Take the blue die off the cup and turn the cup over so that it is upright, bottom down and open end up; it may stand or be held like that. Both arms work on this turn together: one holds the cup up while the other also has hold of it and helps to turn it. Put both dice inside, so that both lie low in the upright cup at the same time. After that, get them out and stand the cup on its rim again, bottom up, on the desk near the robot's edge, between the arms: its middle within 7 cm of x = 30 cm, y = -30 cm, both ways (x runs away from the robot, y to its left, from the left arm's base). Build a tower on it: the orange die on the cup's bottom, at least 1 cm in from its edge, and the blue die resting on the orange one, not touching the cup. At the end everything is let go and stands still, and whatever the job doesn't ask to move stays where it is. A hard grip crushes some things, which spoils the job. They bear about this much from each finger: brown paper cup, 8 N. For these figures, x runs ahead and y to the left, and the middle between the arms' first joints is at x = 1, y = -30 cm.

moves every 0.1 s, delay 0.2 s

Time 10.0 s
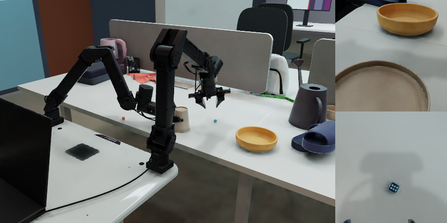C522 R545617556517583553598480500052 L516626543595516472472499404061

R479474500521460477510 L500499500500500500495
R477476501521461477512 L500492500500500500495
R475477502522461477508 L500485500500500500508
R472480504523462477510 L499475502498500500500
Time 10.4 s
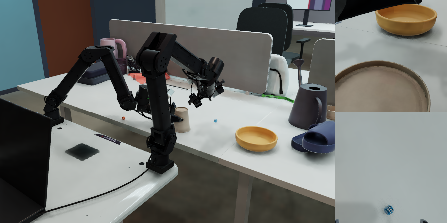C522 R538608554504563577579451536069 L516626543595516472471499404060

R469483504524463477507 L497470504497500501500
R467486506526465476507 L485473517487503506500
R465488508527467476500 L475478530478506510500
R462493511528469477500 L466483543468508514500
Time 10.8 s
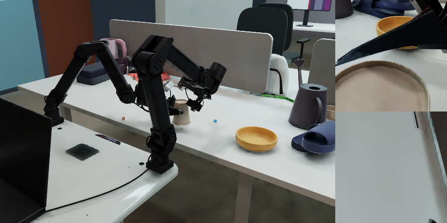C522 R527603555481541589542421545081 L514614544594514469469494405060

R459497512529470477500 L460485547462509516500
R458499513530472477500 L456485546459511516500
R458499514532473477500 L455484545458512516500
R458499514532473478500 L460484540462511515500
